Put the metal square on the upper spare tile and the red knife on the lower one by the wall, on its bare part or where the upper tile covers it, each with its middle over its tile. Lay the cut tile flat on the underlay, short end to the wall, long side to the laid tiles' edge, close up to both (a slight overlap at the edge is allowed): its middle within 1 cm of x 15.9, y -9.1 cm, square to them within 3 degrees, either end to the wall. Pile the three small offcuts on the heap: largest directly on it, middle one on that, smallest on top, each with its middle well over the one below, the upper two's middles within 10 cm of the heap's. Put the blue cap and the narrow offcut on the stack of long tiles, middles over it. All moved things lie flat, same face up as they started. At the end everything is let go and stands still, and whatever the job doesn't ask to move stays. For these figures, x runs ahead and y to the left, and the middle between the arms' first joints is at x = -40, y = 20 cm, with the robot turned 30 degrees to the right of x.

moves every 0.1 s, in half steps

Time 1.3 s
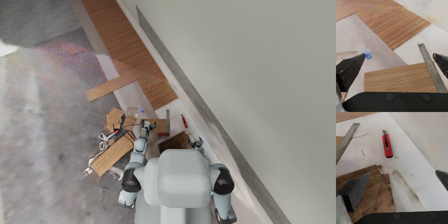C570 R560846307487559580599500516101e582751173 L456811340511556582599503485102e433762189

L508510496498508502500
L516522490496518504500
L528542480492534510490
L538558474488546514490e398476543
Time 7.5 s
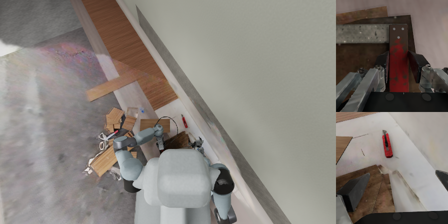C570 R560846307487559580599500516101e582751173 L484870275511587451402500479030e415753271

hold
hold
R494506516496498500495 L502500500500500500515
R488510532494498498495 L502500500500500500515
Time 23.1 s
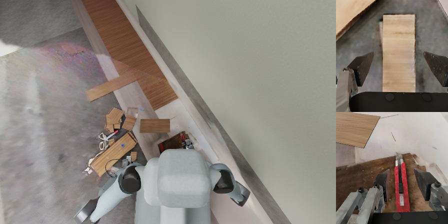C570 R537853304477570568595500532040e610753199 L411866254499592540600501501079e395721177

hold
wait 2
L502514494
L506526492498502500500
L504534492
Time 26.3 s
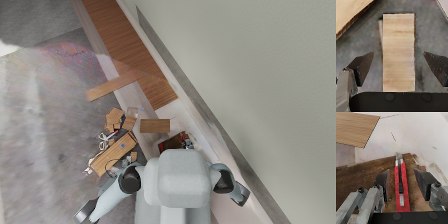C570 R537853304477570568595500532040e610753199 L411865253499592539600501500079e394720177

L502506500
hold
hold
L504500502
L504500500
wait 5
L502506500
L502512500
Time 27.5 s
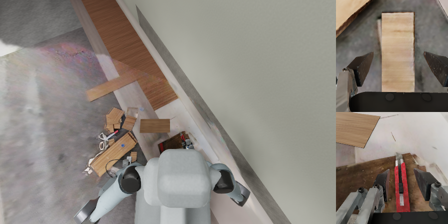C570 R537853304477570568595500532040e610753199 L412866253499592539600501500079e395721177

L500512500
L498512500
L500514500
L500512500
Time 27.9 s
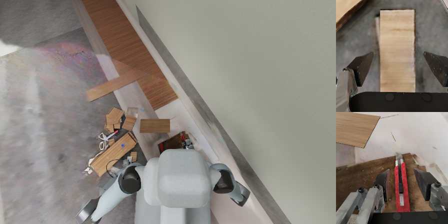C570 R537853304477570568595500532040e610753199 L412869253499592539600501500079e396723177

L500512500
L498514500
L500512500
L498512500
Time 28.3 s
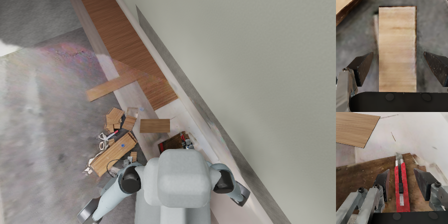C570 R537853304477570568595500532040e610753199 L412871253499592539600501500079e397725178

L500514500502500498500
L500510500
L496506496
L498504500
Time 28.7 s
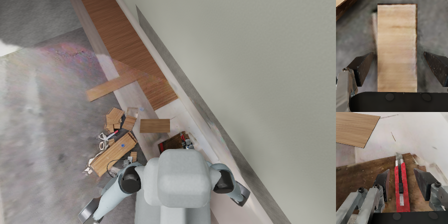C570 R537853304477570568595500532040e610753199 L412873253500592540600500500079e397726178

L498506500
L500506500
L498506500
L500500500
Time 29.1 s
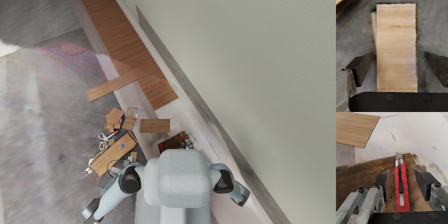C570 R537853304477570568595500532040e610753199 L412873253500592540600500500081e398726178

hold
L500498500
hold
hold
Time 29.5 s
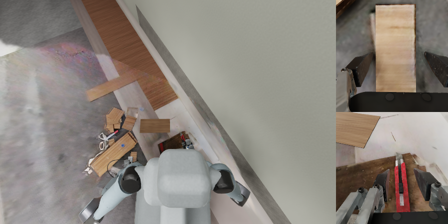C570 R537853304477570568595500532040e610753199 L413873254501592540600500500081e398726178

L496500498
L496500498
L494498496500500500467
L492498494498500502467
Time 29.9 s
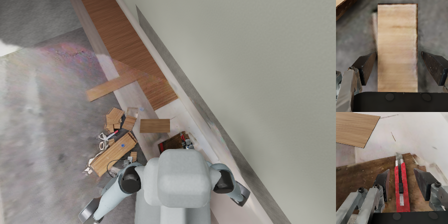C570 R537853304477570568595500532040e610753199 L412872253500592540600500500067e397726178

L496500496498500502477
L500500500500500500500
L500500500500500500500
hold
